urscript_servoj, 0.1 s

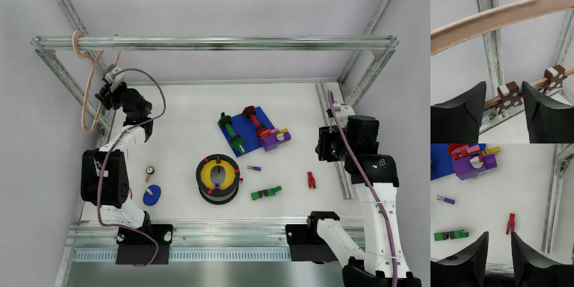R joints -2 48 65 -60 -5 -5, 220 -303 270, 74 7 -67, 9 -100 0, 30. L joints -4 94 61 55 -64 18, 438 429 328, 48 86 17, 88 -48 0, 45. Camera -167 16 969, 51 3 -86, -1 -100 -4
servoj([-0.0366, 0.8320, 1.1410, -1.0391, -0.0921, -0.0932]) # right
rq_move(170) # right
servoj([-0.0737, 1.6356, 1.0560, 0.9566, -1.1223, 0.3169]) # left
rq_move(127) # left

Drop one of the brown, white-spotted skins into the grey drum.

servoj([-0.0366, 0.8320, 1.1409, -1.0383, -0.0921, -0.0932]) # right
servoj([-0.0744, 1.6343, 1.0574, 0.9745, -1.1242, 0.3228]) # left
rq_move(124) # left
